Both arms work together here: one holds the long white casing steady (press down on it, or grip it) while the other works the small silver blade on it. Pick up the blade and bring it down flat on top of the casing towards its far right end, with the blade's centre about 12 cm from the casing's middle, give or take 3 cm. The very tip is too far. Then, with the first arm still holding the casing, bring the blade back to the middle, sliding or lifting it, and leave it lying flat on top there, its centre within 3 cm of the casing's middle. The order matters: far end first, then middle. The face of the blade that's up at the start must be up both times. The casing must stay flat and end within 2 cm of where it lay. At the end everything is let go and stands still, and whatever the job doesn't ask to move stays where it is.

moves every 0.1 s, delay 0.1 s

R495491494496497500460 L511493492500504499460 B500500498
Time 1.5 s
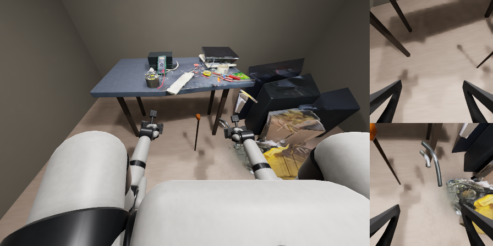C546 R583660383512569572598481502089e575603268 L447652387489563577598520498089e456602268

R490479490493494500460 L522487484500508498460
R486472489492491501460 L529484479499510498460
R489484493495494501468 L519498482498507498460
R491484492494494500484 L518497483498507498461
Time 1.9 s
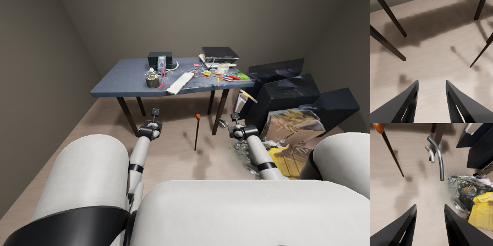C546 R581653379508575566598481510034e579602266 L454645383497562578598518490032e453603263

R488480489492493500495 L523491481499508498476
R485472489492491501500 L529485478499510498500
R491479497496494500500 L521494484498507498500
R491481494495494500500 L517495484498507498500
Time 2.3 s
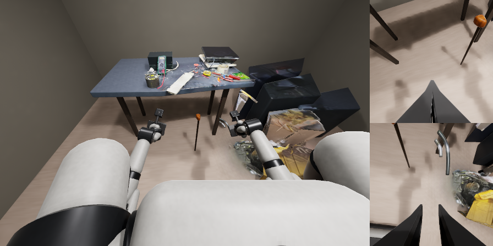C546 R578646374503582558597483519023e584600266 L463640377506562578597516480000e450604257

R488480488492493500500 L523490481498509498500
R485474487491491500500 L530486477499511498500
R491478497496494499500 L520493484499507498500
R492480495495494499500 L518495483498506498500
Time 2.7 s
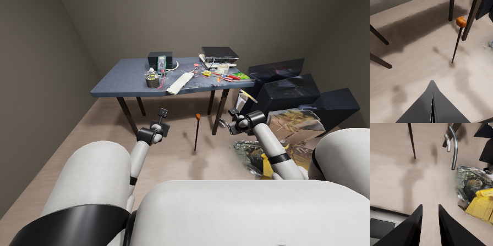C546 R574639369498587549595485529023e589596269 L471634371516563576594514469000e447603253

R488479489492493499500 L523491480498508498500
R485474486491492499500 L531485477498511497500
R491477496496494500500 L519492485498507499500
R492479495496494499500 L518493485498507499500
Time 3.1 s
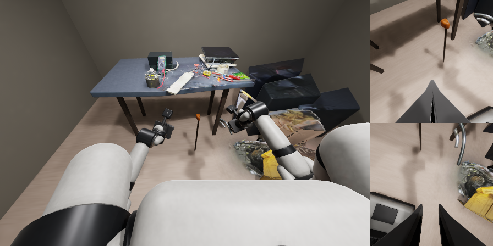C546 R570632365496592540592488538023e594590273 L480630365526563573591511459000e444602250

R490479488492493498500 L523489481498508498500
R492474486491492496500 L530484477499510497500
R501476498497496496500 L519492484499507499500e488493499
R499479496496496497500 L519494484498507499500e487491502
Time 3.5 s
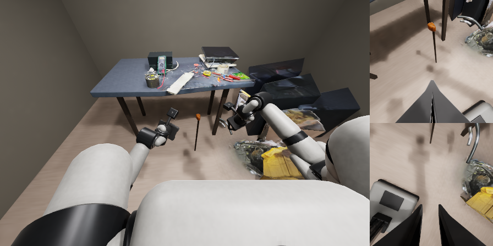C546 R565624360492595530588492547023e600579279 L489624358535563569586508449000e442600249

R493480488493494497500 L520489482498508499500
R491476485491492496500 L526481481499510498500
R498474496496496496500 L517486487499506499500
R497471496496496496500 L519483486500507499500
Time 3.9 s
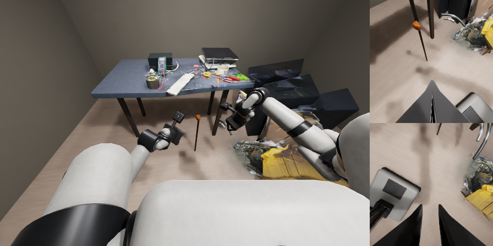C546 R562622355493598520583495555023e603570283 L497625351543565563580505440000e437598248

R493471490493494496500 L521481483500508499500e489462501
R490471486492493496500 L525482479498509498500e487469504
R496471497497496497500 L514487487498505500500
R497475497497496498500e505434515 L511485493500504500500e491491509
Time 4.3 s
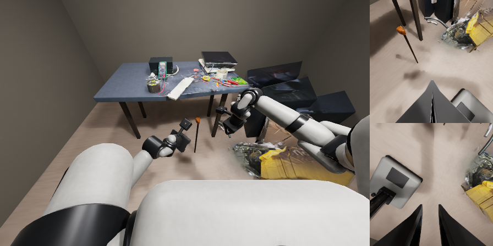C546 R559624351495599510579497562023e603564287 L506630344551565556573502432000e435596248

R495483493496496498500e503440514 L513488491500505500500e489497511
R503480499498497496500e500457510 L512493490500505500500
R504480506500498497500 L507497493500503500500
R497489498498498499500 L507497493500503500500
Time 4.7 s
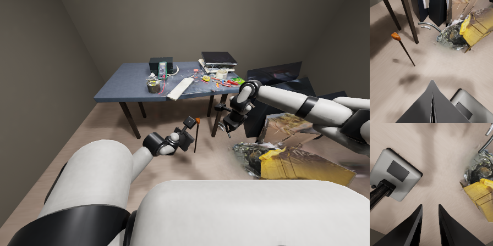C546 R558616349499600506575497566023e603546291 L510624342555564553569501427000e432593251

R496495494497498499500e496483504 L507497493e492492509
R496496495498498499500e495479504 L506498495499502500500e490490511
R496491501499498500500 L503497498
R495488503 L503498499501501500500
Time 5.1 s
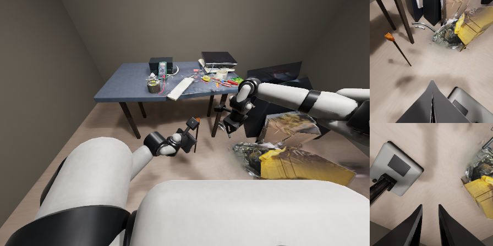C546 R557615346500600501574500567023e602540292 L513622339558565550566500425000e430590253

R496493499499498499500e494483504 L506499495500502500500e493492507
R498496498e493480503 L504500497e492490509
R497495503 L499499502
R497495504 L497502503
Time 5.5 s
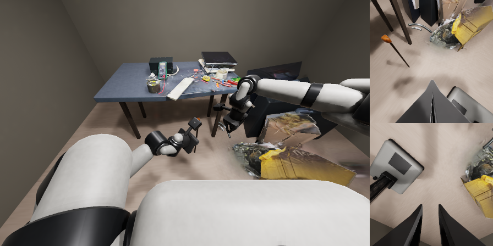C546 R557613346501600500573499569023e601535293 L516621337559565548564499423000e428588256

R497499501 L498502501
R498500500 L499502501
L499502501
R498500501 L499501502
L499501502
L499502501
L499502501
L499502501
L499502501
L499502501
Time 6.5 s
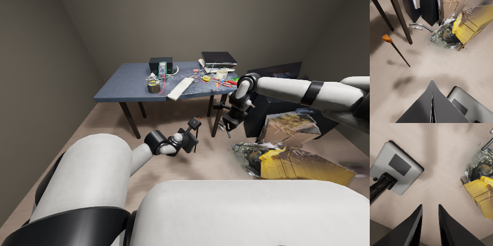C546 R556613346501600500573500569023e600534293 L515621337559565548564500423000e428587256

L499502501
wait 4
B505501500
B510503500
B514504500
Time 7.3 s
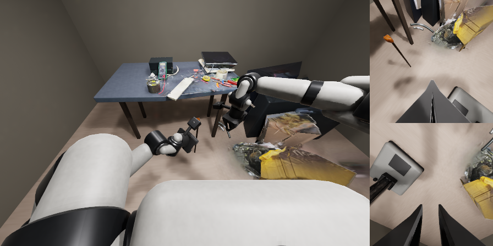C546 R556612346501600500573500569023e600534294 L515622338558565549564500423000e428587256

B517505500
B518505500
B519505500
B519505500
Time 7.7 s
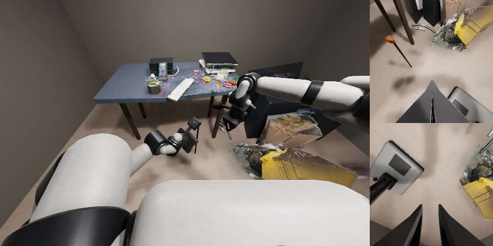C546 R556612346501600500573500569023e600534293 L515622338558565549564500423000e428587256

B519506500
B519506500
B518506500
B518506500
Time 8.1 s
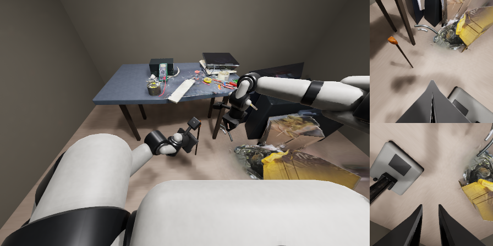C546 R556612346501600500573500569023e600534293 L515622338558565549564500423000e428587256

B518505500
B519505500
B519505500
B519506500
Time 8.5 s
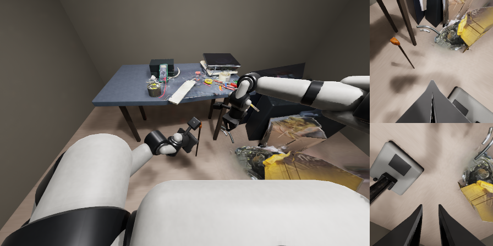C546 R556612346501600500573500569023e600534293 L515622338558565549564500423000e428587256

B519506500
B518506500
B518506500
B518505500
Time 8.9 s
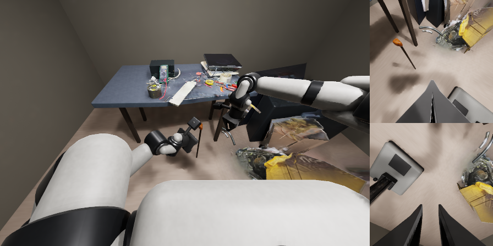C546 R556612346501600500573500569023e600534293 L515622338558565549564500423000e428587256

B519505500
B519505500
B519506500
B519506500
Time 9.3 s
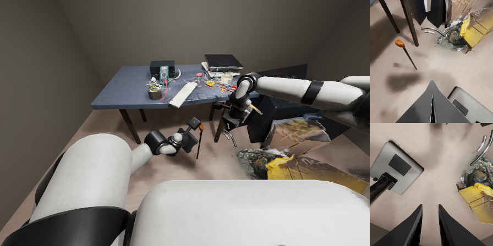C546 R556612346501600500573500569023e600534293 L515622338558565549564500423000e428587256

B519506500
B518506500
B518506500
B518505500
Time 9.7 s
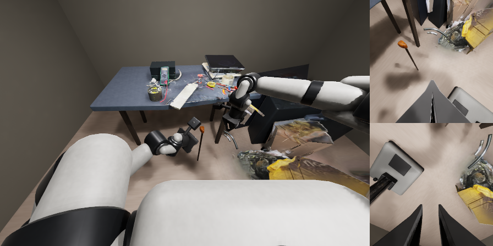C546 R556612346501600500573500569023e600534293 L515622338558565549564500423000e428587256

B518505500
B519505500
B519506500
B519506500
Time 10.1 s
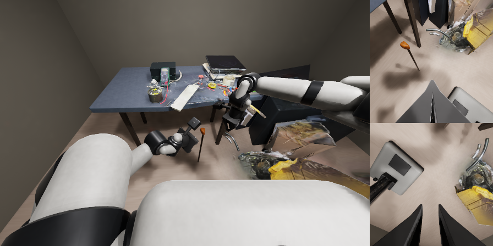C546 R556612346501600500573500569023e600534293 L515622338558565549564500423000e428587256

B519506500
B519505500
B518505500
B518505500
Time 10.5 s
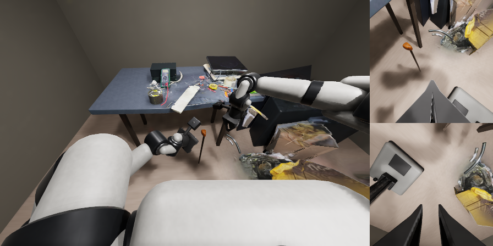C546 R556612346501600500573500569023e600534293 L515622338558565549564500423000e428587256

B518506500
B519506500
B519506500
B519506500
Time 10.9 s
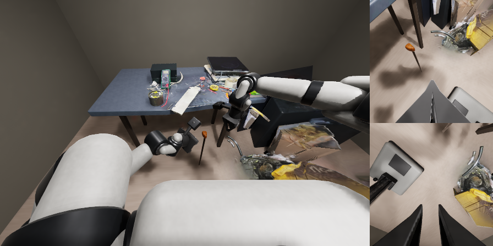C546 R556612346501600500573500569023e600534293 L515622338558565549564500423000e428587256

B519505500
B518505500
B518505500
B518506500
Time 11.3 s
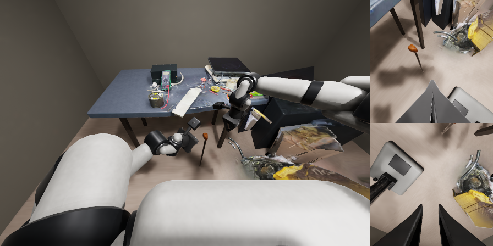C546 R556612346501600500573500569023e600534293 L515622338558565549564500423000e428587256

B519506500
B519506500
B519506500
B519505500
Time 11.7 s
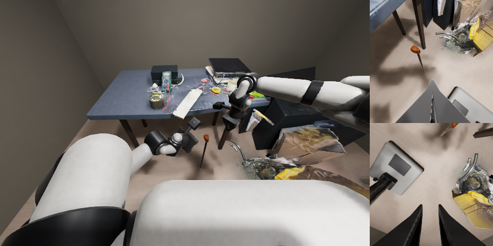C546 R556612346501600500573500569023e600534293 L515622338558565549564500423000e428587256

B519505500
B518505500
B518506500
B518506500
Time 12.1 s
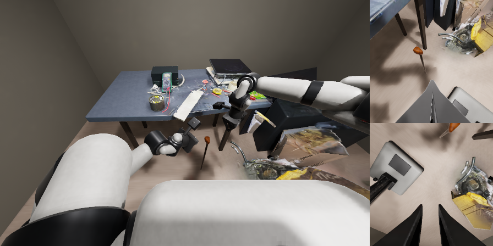C546 R556612346501600500573500569023e600534293 L515622338558565549564500423000e428587256

B518506500
B519506500
B519505500
B519505500
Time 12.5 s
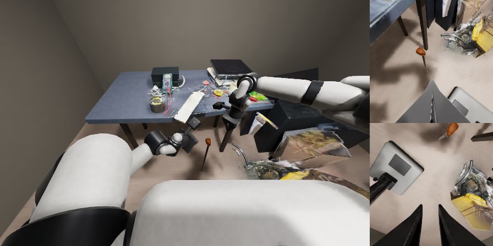C546 R556612346501600500573500569023e600534293 L515622338558565549564500423000e428587256

B519505500
B519506500
B518506500
B518506500
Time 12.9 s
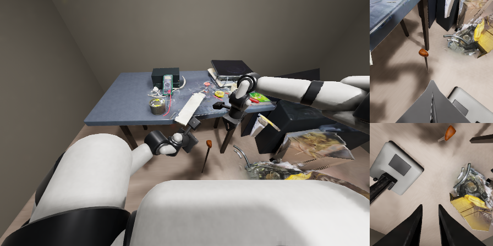C546 R556612346501600500573500569023e600534293 L515622338558565549564500423000e428587256

B518506500
B519505500
B519505500
B519505500
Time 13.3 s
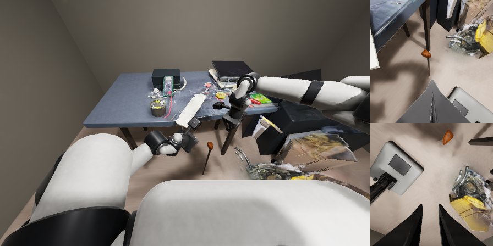C546 R556612346501600500573500569023e600534293 L515622338558565549564500423000e428587256

B519506500
B518506500
B518506500
B518506500
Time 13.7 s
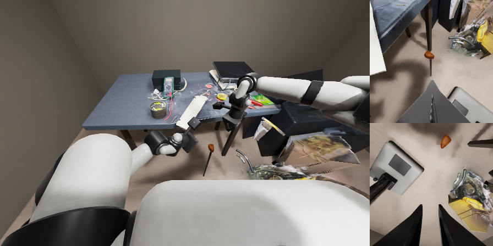C546 R556612346501600500573500569023e600534293 L515622338558565549564500423000e428587256

B519505500
B519505500
B519505500
B519506500
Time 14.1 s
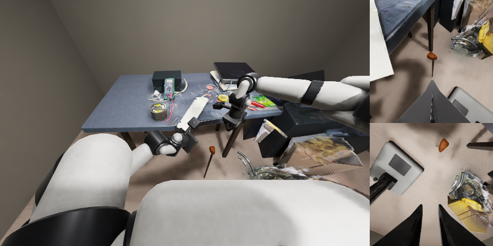C546 R556612346500600500573500569023e600534293 L515622338558565549564500423000e428587256

B518506500
B518506500
B518506500
B519505500
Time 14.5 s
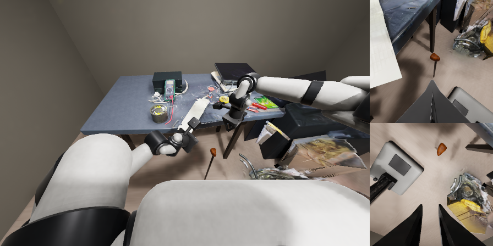C546 R556612346500600500573500569023e600534293 L515622338558565549564500423000e428587256

B519505500
B519505500
B519506500
B518506500
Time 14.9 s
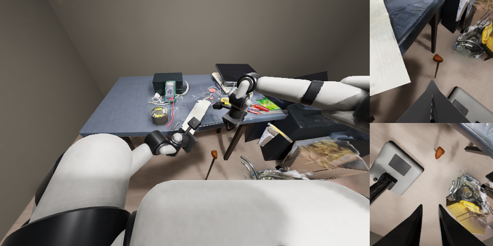C546 R556612346500600500573500569023e600534293 L515622338558565549564500423000e428587256

B518506500
B518506500
B519505500
B519505500
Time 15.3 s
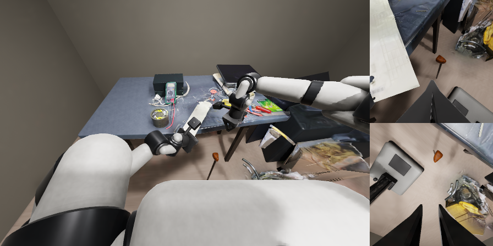C546 R556612346500600500573500569023e600534293 L515622338558565549564500423000e428587256

B519505500
B519506500
B518506500
B518506500
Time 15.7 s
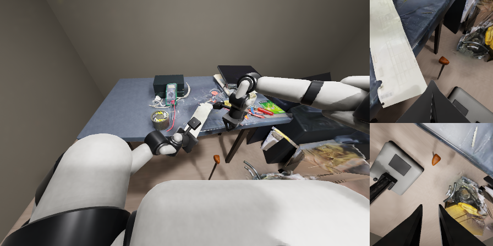C546 R556612346500600500573500569023e600534293 L515622338558565549564500423000e428587256

B518505500
B519505500
B519505500
B519506500
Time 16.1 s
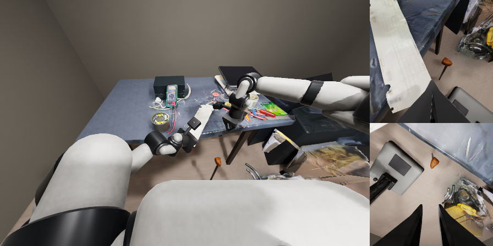C546 R556612346500600500573500569023e600534293 L515622338558565549564500423000e428587256

B519506500
B518506500
B518506500
B518505500
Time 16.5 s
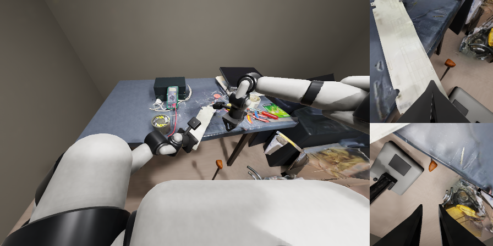C546 R556612346500600500573500569023e600534293 L515622338558565549564500423000e428587256

B518505500
B519505500
B519506500
B519506500
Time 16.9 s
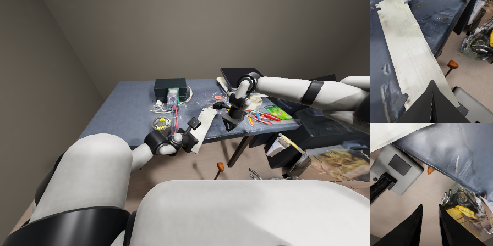C546 R556612346500600500573500569023e600534293 L515622338558565549564500423000e428587256

B519506500
B518506500
B518505500
B518505500
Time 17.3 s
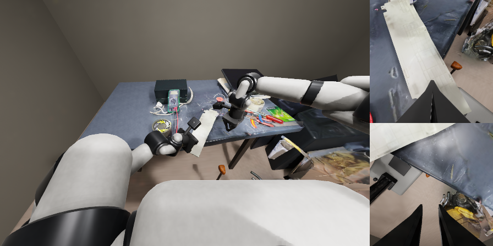C546 R556612346500600500573500569023e600534293 L515622338558565549564500423000e428587256

B519505500
B519506500
B514504500
B509503500
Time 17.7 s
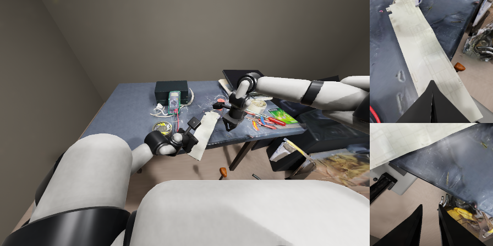C546 R556612346500600500573500569023e600534293 L515622338558565549564500423000e428587256

hold
hold
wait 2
L501503501
L501506502
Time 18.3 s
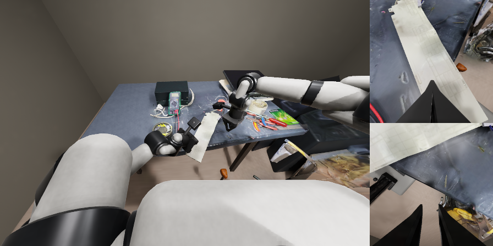C546 R556612346500600500573500569023e600534293 L515622338558565549564500423000e428587256

L501507502
Re495483501 L503506502e497495506
Re493479501 L503506502e496493507
R500496502 L500504503
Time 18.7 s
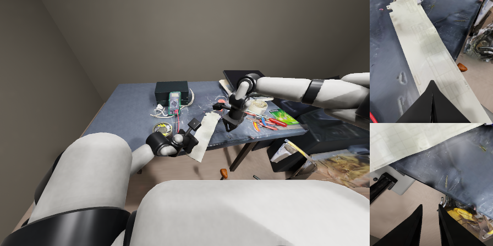C546 R557614346501600499573500569023e599532294 L516624338559565549564500423000e428587257

R498495504 L499505502
R498500499 L501507501
R498502498e493486501 L501507501
R498502498e492484501 L501506501e497496504
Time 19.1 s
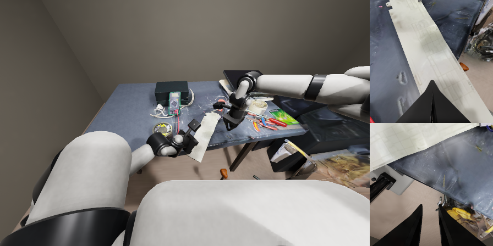C546 R557613346501600501573499569023e598528294 L515626339558565549565500424000e427586258

R499498500 L502506500e497495505
R497496503 L500505501
L499506501
R498501499e494492501 L500506500
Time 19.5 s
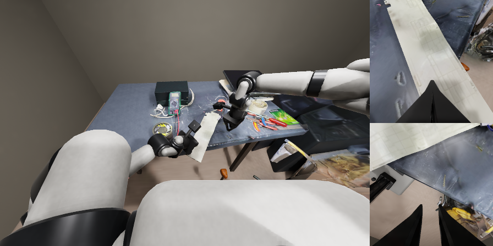C546 R557612346502600501572498569023e596524294 L516628339558565549564500424000e427585259

R498501499e493490501 L500506500
L500506500
R497499501 L501506499e498497503
R498501499 L501507500e498496504
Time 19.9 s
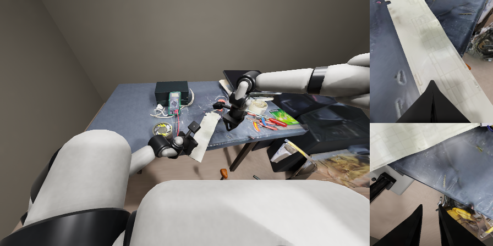C546 R556612347501600501572498569023e595521294 L515630340558564550565501424000e427585259

R498501499 L500508499
R498501499 L498508499
R499501498e495494500 L499510498
R500500500500500500500 L500500500500500500500
